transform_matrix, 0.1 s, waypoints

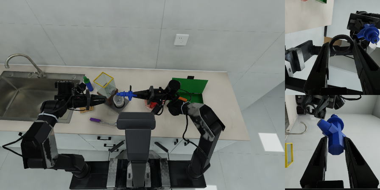R 282 14 372, -10 98 17, -8 -18 98, 20. L 270 180 341, 30 -89 -35, 12 -33 94, 32. Camera -95 -14 981, 52 -1 -85, 0 -100 1
right matrix: -0.991 -0.079 -0.104 0.282 -0.088 -0.181 0.980 0.014 -0.096 0.980 0.173 0.372; gripper: 0.020
left matrix: 0.948 0.116 0.297 0.270 0.319 -0.330 -0.889 0.180 -0.005 0.937 -0.349 0.341; gripper: 0.032

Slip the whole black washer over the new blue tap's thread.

right matrix: -0.991 -0.083 -0.105 0.282 -0.088 -0.185 0.979 0.014 -0.100 0.979 0.176 0.371; gripper: 0.000
left matrix: 0.945 0.226 0.235 0.269 0.286 -0.231 -0.930 0.163 -0.156 0.946 -0.283 0.361; gripper: 0.000
